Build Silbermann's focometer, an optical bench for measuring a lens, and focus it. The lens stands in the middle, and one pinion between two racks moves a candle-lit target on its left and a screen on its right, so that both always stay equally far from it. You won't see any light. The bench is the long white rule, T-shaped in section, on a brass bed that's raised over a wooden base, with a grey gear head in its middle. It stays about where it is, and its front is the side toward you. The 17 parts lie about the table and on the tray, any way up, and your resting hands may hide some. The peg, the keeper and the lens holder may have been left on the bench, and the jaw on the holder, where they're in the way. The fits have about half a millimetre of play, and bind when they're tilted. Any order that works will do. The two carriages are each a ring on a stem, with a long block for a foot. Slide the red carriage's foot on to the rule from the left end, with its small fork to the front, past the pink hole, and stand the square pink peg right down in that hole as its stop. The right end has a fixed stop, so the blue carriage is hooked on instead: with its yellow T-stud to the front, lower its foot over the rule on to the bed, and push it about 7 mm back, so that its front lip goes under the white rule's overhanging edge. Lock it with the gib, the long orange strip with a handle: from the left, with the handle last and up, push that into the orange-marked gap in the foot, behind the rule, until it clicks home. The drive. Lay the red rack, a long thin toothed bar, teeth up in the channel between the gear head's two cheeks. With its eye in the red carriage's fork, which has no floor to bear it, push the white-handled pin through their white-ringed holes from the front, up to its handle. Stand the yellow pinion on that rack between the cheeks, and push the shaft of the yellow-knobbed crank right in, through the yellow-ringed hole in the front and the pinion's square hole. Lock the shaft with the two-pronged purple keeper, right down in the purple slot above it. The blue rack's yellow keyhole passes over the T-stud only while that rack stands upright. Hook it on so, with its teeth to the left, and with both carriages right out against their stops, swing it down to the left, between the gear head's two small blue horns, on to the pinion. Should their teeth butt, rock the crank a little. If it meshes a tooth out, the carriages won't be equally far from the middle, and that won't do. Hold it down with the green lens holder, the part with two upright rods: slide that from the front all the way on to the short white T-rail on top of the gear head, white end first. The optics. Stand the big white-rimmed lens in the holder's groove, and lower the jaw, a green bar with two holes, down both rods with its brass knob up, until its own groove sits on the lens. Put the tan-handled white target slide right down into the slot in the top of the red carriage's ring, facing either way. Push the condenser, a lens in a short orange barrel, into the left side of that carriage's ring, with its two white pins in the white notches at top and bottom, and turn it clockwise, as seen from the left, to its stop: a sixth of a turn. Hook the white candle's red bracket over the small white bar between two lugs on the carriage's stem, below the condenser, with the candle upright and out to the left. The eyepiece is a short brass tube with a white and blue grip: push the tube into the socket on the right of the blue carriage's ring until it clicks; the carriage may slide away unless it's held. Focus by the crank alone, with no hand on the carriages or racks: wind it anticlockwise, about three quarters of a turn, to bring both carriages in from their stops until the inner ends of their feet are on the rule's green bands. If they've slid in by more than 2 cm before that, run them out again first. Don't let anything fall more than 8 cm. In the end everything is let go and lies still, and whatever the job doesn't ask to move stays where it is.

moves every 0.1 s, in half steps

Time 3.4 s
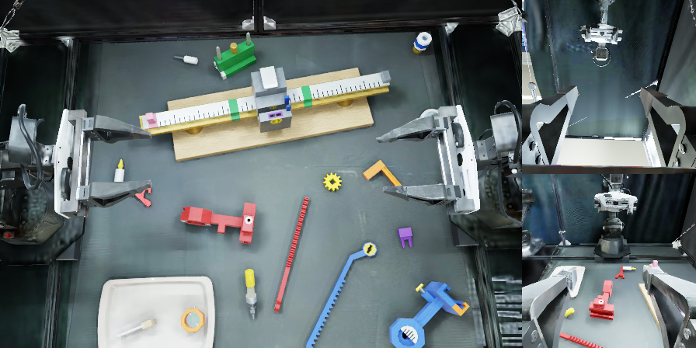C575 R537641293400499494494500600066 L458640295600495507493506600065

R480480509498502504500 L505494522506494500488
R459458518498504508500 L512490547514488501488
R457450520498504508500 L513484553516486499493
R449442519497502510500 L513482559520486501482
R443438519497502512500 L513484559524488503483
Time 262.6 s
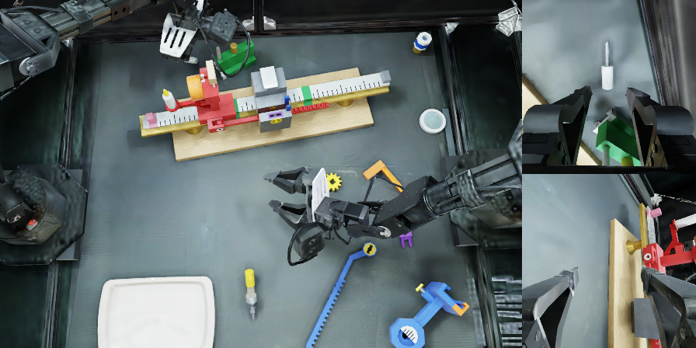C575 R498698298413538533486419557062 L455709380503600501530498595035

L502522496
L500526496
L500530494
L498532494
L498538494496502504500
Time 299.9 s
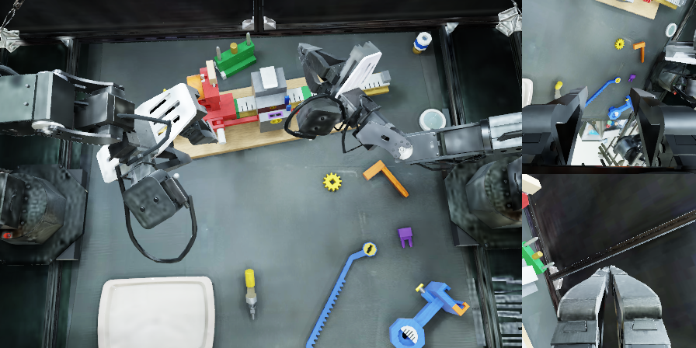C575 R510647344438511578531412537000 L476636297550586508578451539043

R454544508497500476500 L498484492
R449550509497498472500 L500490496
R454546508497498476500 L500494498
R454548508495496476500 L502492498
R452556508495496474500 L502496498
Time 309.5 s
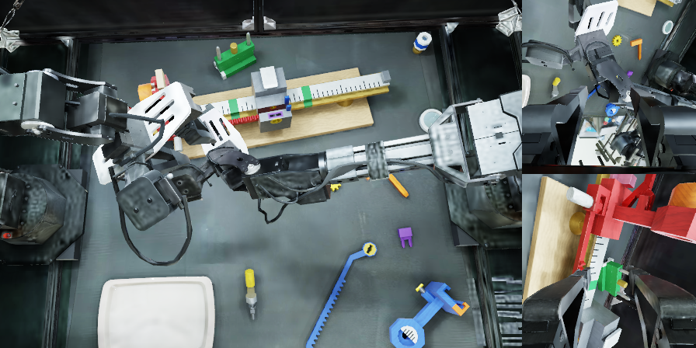C575 R471684324457565563461424552037 L475634297552585508577450539043

R519454443492502502500
R521454443490502501500
R527456441490502499500
R534454428488504497500
R521458443492500500500
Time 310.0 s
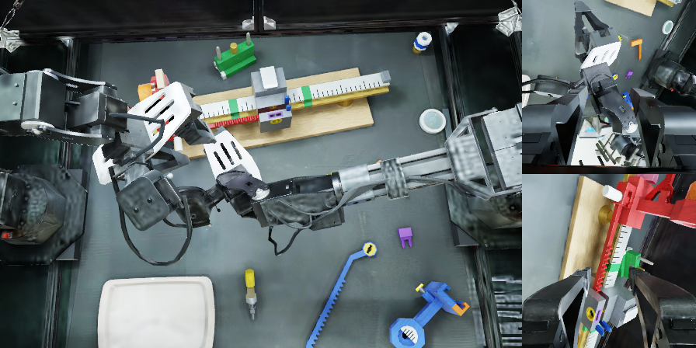C575 R478682312464572560459430559037 L475634297552585508577450539043

R523460441490498499500
R531456440488500497500
R540456432488502495500
R525460443492498500500
R527462443490498499500
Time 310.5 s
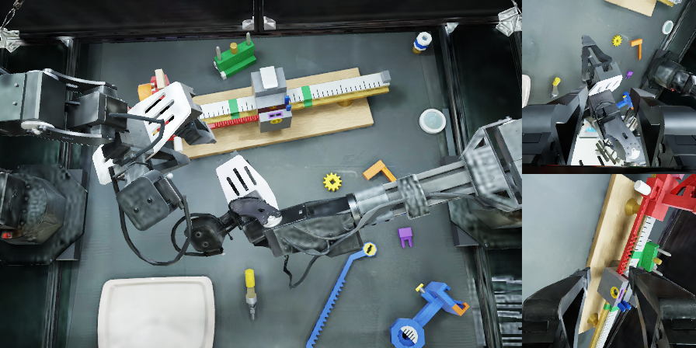C575 R486680300471578556455437564037 L475634297552585508577450539043

R535460444488498495500
R543458434488500493500
R529462447490498497500
R531462445490496497500
R539460444488496495500
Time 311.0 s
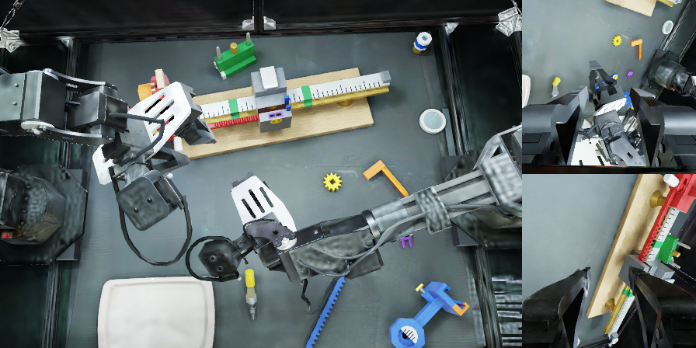C575 R495678289479584551451446569037 L475634297552585508577450539043

R547460436488496491500
R533466450490496495500
R534476452492494496500
R541484448490496492500
R553492443491494488500
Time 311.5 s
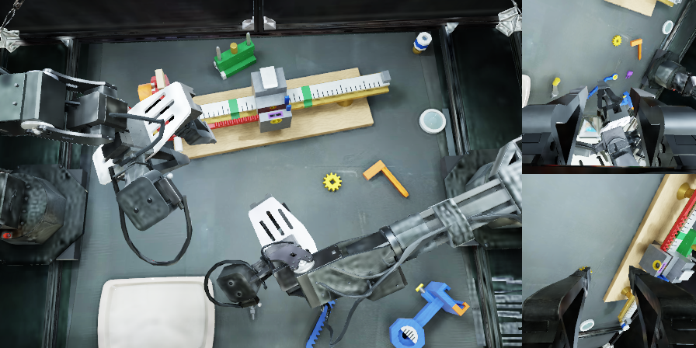C575 R505676279487588546446455571037 L475634297552585508577450539043

R555508439491494486500
R553522441493494486500
R551532445493496484500
R536524458495496488500
R538528460497496488500
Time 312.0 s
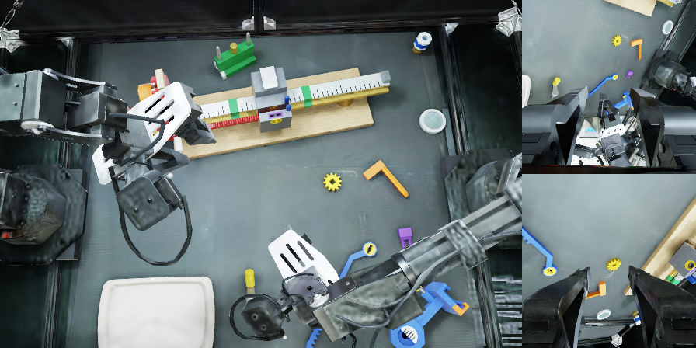C575 R515681268496591541440465572037 L475634297552585508577450539043

R546534456497498486500
R555540447495496484500
R561540445495496482500
R565540447497496482500
R567538451497498482500
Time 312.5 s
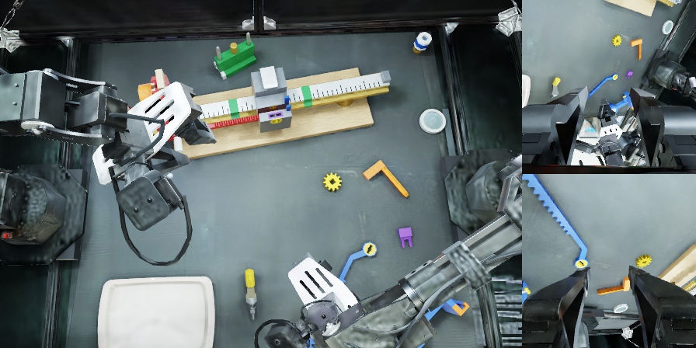C575 R527689257507592539435475572037 L475634297552585508577450539043

R568536453497496482500
R570534458499498482500
R572534458499498482500
R550524470499498488500
R551522473499498486500
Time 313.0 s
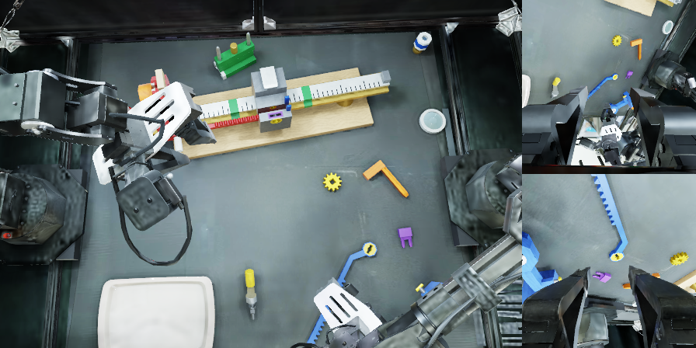C575 R540696249518591538433484572037 L475634297552585508577450539043

R559526473501498484500
R574530468503498480500
R553522475501496486500
R557518479501498486500
R565520481503500484500
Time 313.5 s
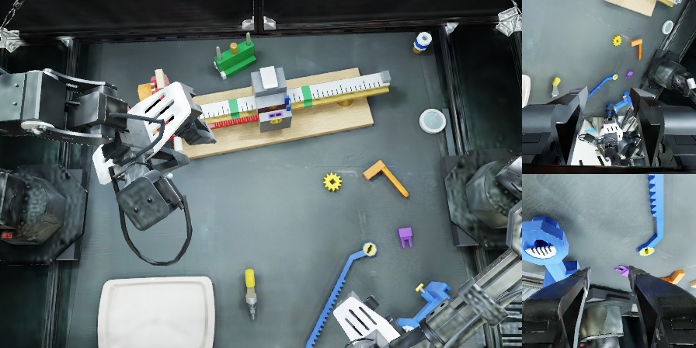C575 R552700244528588539431490572037 L475634297552585508577450539043

R575524476503498482500
R559518481503496486500
R553514485503498488500
R549512490503500488500
R547512490503500488500
